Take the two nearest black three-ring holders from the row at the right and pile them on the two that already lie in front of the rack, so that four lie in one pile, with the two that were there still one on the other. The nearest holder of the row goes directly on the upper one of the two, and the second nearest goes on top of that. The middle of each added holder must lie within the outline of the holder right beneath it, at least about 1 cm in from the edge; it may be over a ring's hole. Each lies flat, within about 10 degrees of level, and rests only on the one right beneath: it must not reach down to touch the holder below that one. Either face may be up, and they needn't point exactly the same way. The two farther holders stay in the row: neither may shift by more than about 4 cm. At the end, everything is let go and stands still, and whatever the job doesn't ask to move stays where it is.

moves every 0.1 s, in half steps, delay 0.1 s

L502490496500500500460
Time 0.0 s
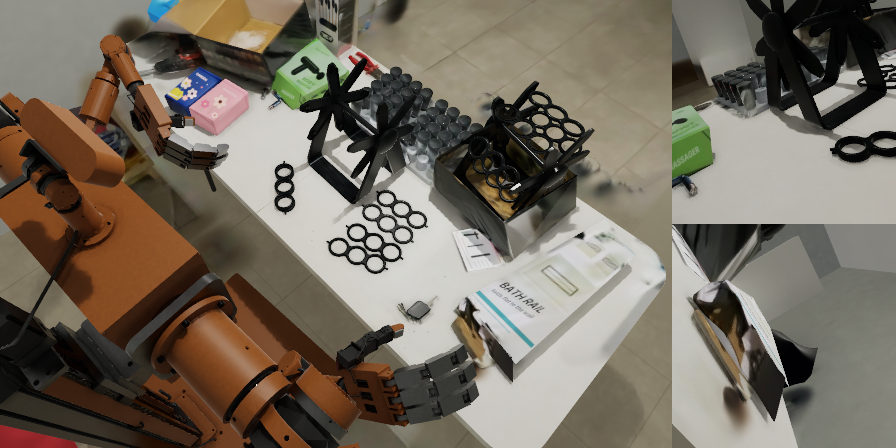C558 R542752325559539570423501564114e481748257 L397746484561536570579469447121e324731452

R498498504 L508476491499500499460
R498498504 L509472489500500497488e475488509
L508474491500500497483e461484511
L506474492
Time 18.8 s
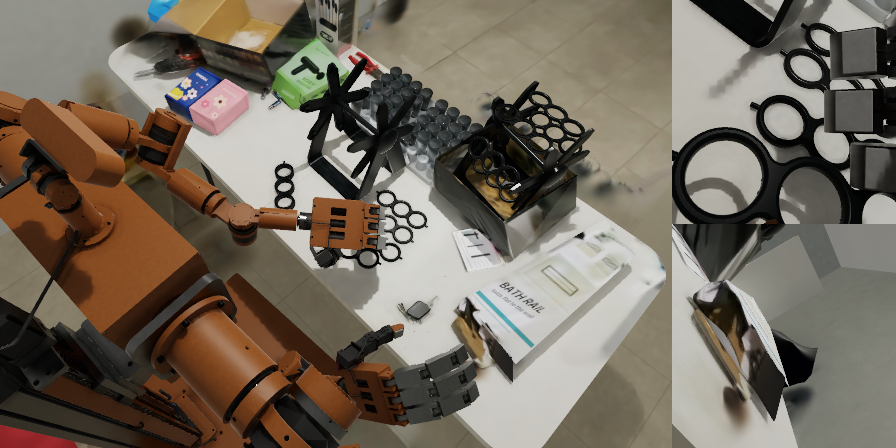C558 R542752325559539570423501564114e481748257 L506765396479591535571490569044e384720435

L497476497
L497472497
L499482499
L500494500e496504498
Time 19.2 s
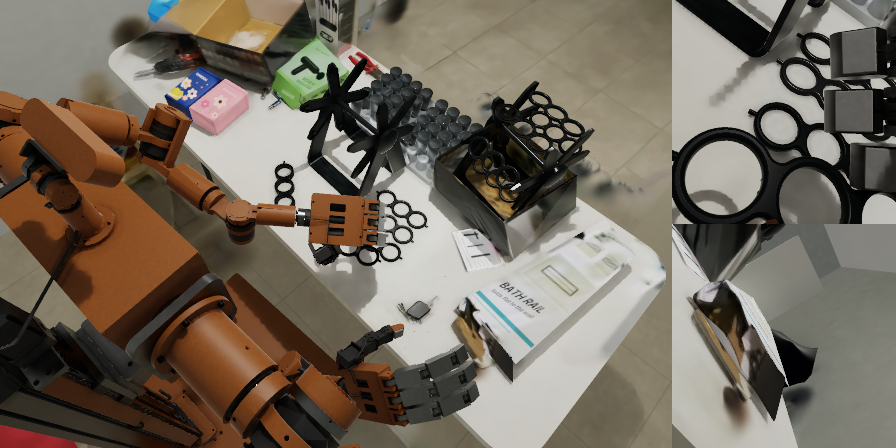C558 R542752325559539570423501564114e481748257 L505760396479592534571490569044e385719437

Le495508497
hold
hold
hold
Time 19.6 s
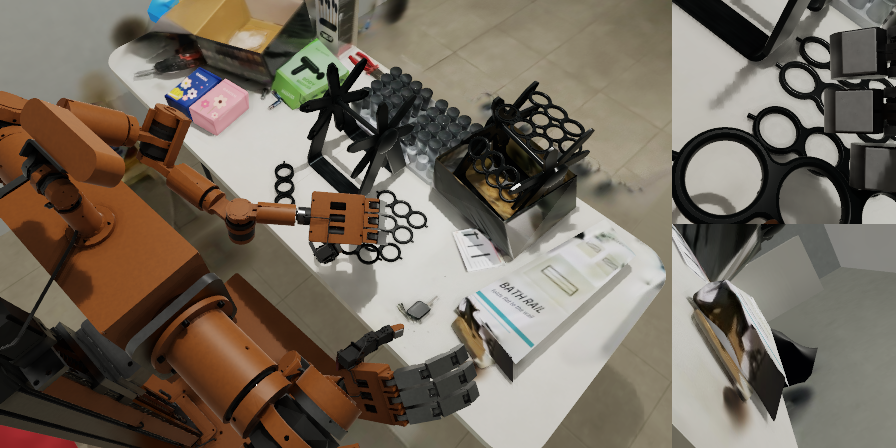C558 R542752325559539570423501564114e481748257 L505760396479591535571490569044e384719437

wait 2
L501500501e499502501
L501502504500502500500e496502504
L502506509500506500500e494500508
L505510514501508501500e492500509
L506510519503510500500e491500511
L506512522501512501500e489500515
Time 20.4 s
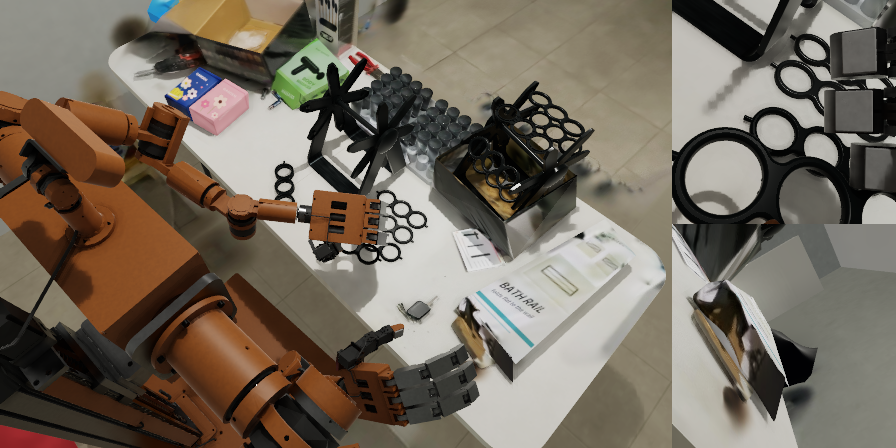C558 R542752325559539570423501564114e481748257 L506761398481591536575490566044e383719439

L504516526503514503500e488500516
L503516530501514501500e485500519
L501516534501516501500e482498522
L498518537504520502500e482498522
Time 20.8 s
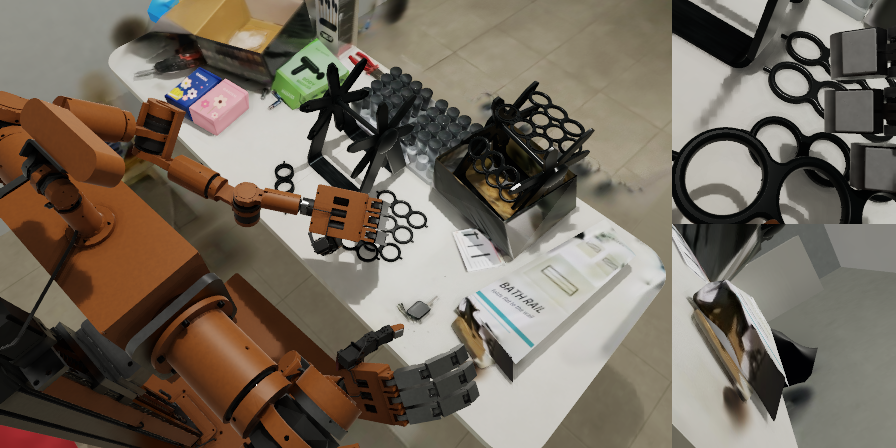C558 R542752325559539570423501564114e481748257 L507764403483591539581490557044e380719442

L494518541503520503500e479498524
L489518545501520501500e477496526
L482516546499520501500e476498527
L476514548501522501500e476494527
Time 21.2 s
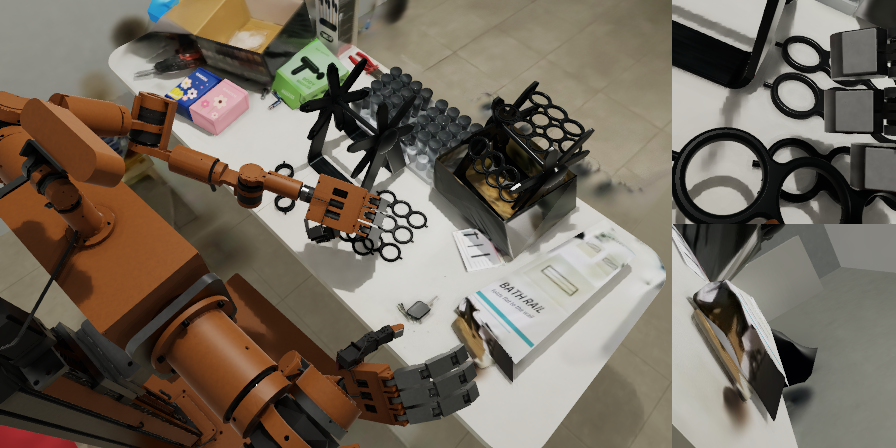C558 R542752325559539570423501564114e481748257 L505768412489590543589491544044e376718447

L473512554504524502500e476494527
L464510553501524501500e475494526
L457508554499524501500e473492527
L455504554499524501500e473492527
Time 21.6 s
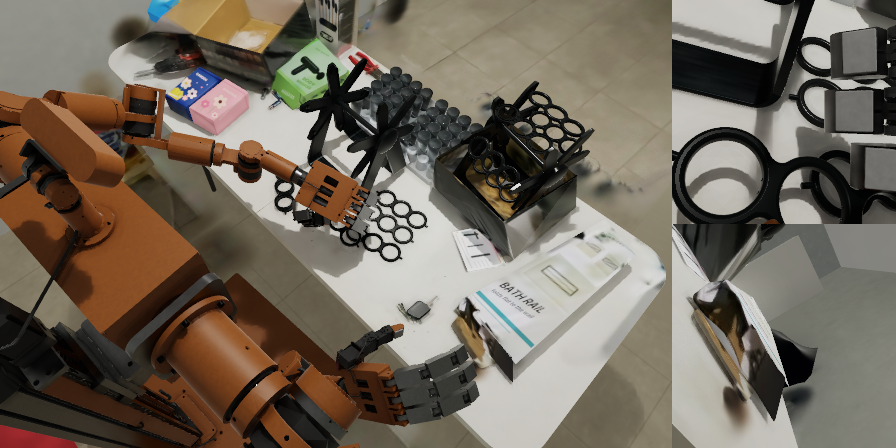C558 R542752325559539570423501564114e481748257 L498771423495589545596491527044e370717453

L449500554500522500500e475492526
L443498554500522500500e472490525
L439496552499522501500e473490524
L436492549497522500500e475490523
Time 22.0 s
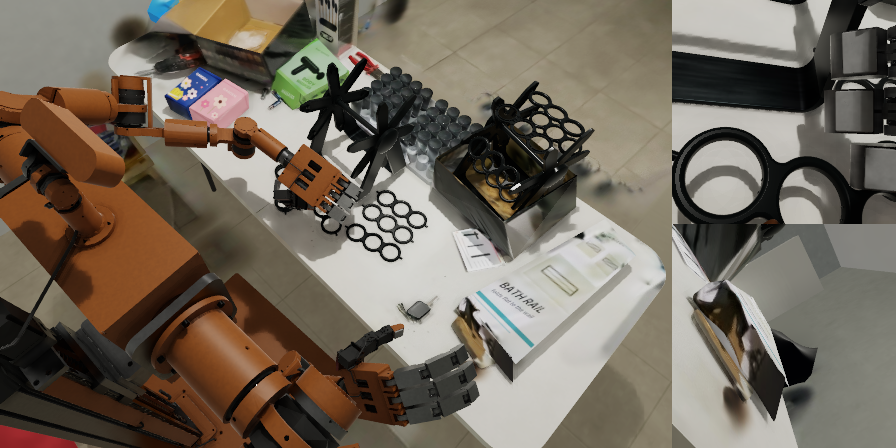C558 R542752325559539570423501564114e481748257 L487771434503590544599492510044e364715459

L437490546499520499500e475490520
L435488545499520499500e475490520
L435486542497518500500e476490519
L437484538496516498500e478490517
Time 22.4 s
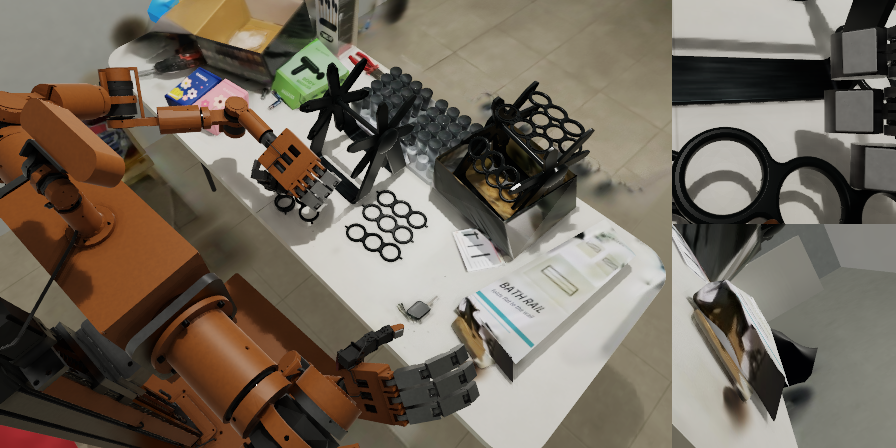C558 R542752325559539570423501564114e481748257 L473768443510590542600491495044e359713463

L440484535497516497500e479490516
L443484529499514499500e482492513
L450484526499512499500e484492512
L458488522499510499500e488494508
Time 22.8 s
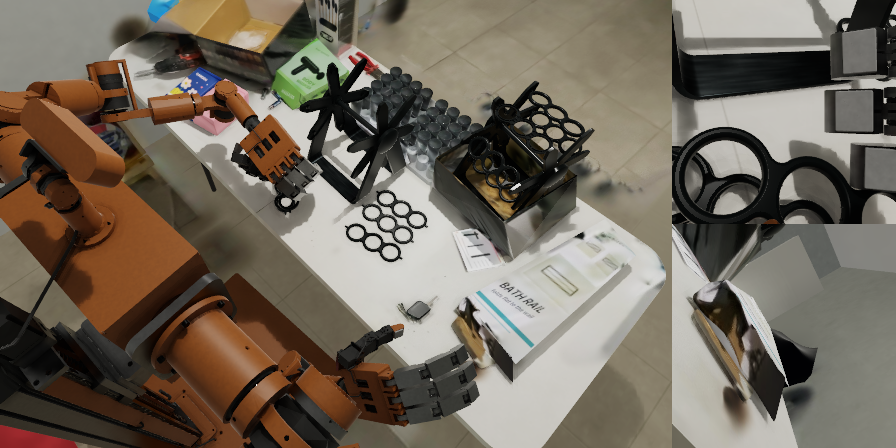C558 R542752325559539570423501564114e481748257 L461765450516591539598490484044e355711466

L467490517497508500500e491496505
L475492511499506499500e494496505
L487494506e494498503
L494498503e499498501
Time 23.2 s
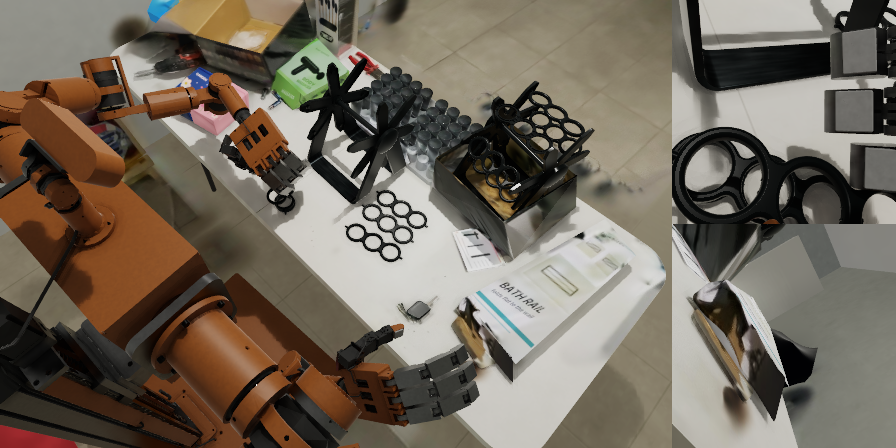C558 R542752325559539570423501564114e481748257 L454763454518591537597489479044e353710467

hold
hold
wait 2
L505510506
L514518512
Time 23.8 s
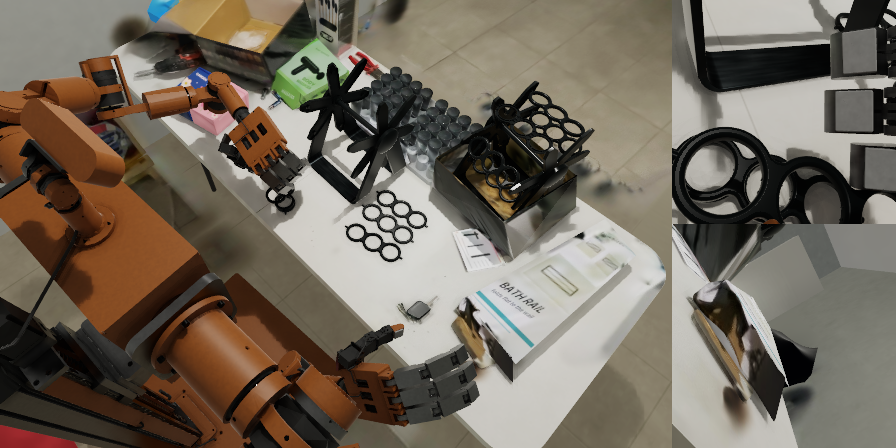C558 R542752325559539570423501564114e481748257 L454763454518591537597489479044e353710467

L515520514
L514518512
L512520511
L509522508
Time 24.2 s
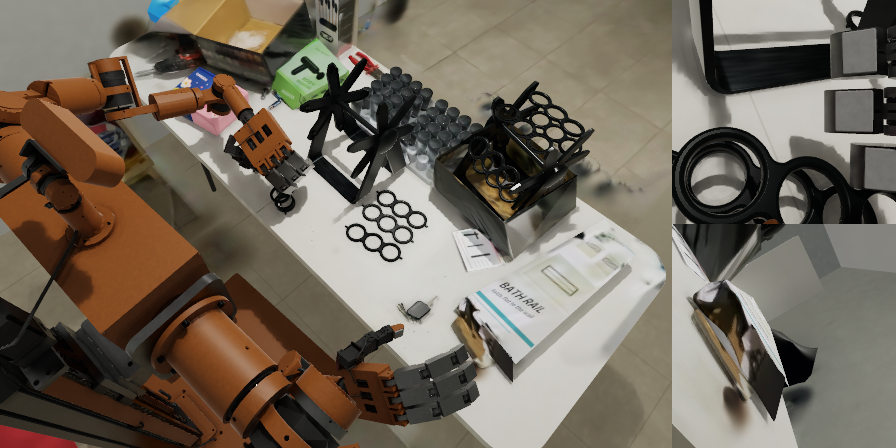C558 R542752325559539570423501564114e481748257 L456768457518591537597489479044e359709466

L509522508
L505514506
L503514500
L500522500
